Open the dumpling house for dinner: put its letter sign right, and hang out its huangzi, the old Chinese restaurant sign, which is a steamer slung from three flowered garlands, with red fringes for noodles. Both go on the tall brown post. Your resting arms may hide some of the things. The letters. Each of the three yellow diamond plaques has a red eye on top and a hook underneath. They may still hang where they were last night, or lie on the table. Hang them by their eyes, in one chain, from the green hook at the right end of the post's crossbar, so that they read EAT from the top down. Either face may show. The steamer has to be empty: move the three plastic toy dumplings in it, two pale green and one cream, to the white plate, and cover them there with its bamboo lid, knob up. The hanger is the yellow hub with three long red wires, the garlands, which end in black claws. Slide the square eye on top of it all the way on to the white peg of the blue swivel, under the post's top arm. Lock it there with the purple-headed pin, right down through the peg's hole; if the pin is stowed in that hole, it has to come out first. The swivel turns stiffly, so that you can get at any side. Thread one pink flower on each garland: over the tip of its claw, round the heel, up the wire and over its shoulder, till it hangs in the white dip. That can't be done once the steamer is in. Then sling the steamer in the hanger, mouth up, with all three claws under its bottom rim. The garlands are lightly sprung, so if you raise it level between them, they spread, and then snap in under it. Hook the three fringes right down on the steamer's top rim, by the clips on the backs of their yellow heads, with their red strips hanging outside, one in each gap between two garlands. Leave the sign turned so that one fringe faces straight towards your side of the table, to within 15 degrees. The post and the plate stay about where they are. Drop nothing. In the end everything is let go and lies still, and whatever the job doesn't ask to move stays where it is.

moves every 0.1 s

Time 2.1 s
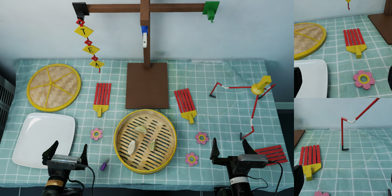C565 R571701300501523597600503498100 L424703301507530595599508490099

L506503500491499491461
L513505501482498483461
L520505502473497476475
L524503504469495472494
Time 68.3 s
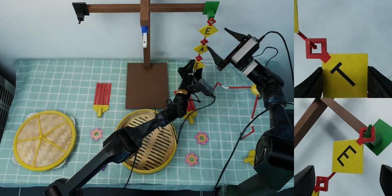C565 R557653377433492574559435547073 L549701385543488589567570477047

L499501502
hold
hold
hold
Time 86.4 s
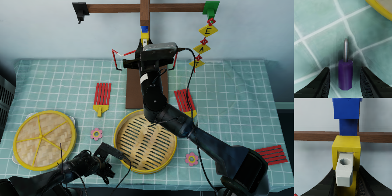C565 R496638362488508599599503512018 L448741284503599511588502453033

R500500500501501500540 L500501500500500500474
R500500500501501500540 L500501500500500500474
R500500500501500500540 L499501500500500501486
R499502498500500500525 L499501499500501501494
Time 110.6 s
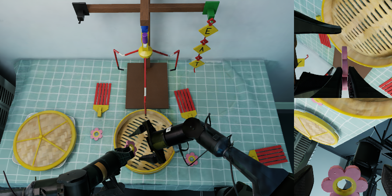C565 R487690292421561495534536413077 L481684289550573546423562485005

R535487500511491495500 L497487508473480483496
R539494502524485490500 L499491519469475480496
R542507502533478485500 L502494530469472478496
R544516500535474482500 L504497535469471477496
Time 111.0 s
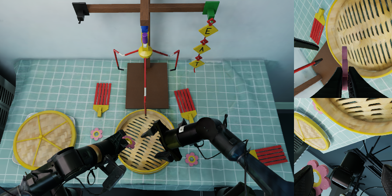C565 R500689293429570499551550430077 L479681297553576536448564443005

R547525498533469479500 L505501539468472476496
R549533495531467476500 L505501541468473475496
R550538493527465474500 L505501542467477473496
R551541493525464473500 L504501542467479471496
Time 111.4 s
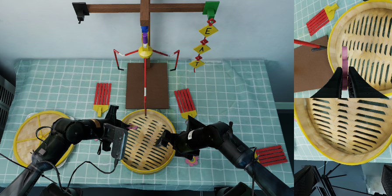C565 R515698292448585503581550471077 L480683312563573527486544412005

R552543494521462473500 L504501544467484468496
R553544494517461472500 L504500546468488465496
R553548496512464471500 L502502546472492467496
R554552498508468469500 L500504543477495470496
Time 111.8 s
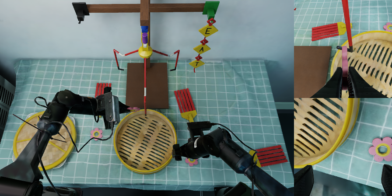C565 R532712290475597503596524514077 L480685329581556516512511401005

R544550500503479474500 L500502527486498480496
R534546500498488478500 L501498511494500489496
R519529500498495487500 L502495500498501495496
R509515500499498493500 L503495497500501497496
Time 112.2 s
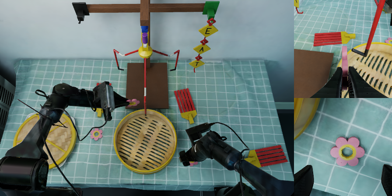C565 R542724290496600500596504528077 L479686335587548514515501401005

R504506500 L503496497
R502504500 L503497497
R502504499 L502498497
R502504499 L501499497
